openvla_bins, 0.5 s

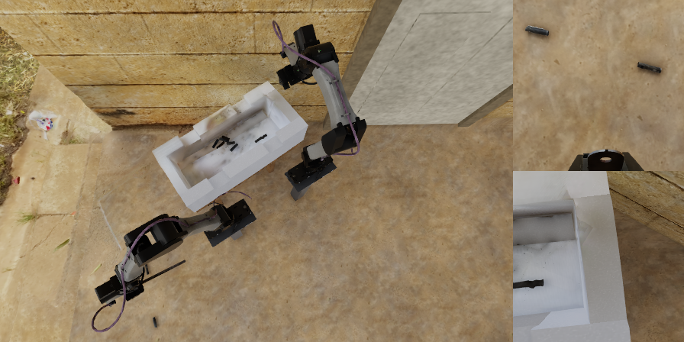R 131 -347 1003, -22 -8 97, 87 -48 15, 87. L -491 457 1063, -32 52 79, -57 -77 28, 11. Camera 1585, 0 -32 -95

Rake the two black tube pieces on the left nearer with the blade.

128 128 128 128 128 128 249 128 127 127 128 127 129 0
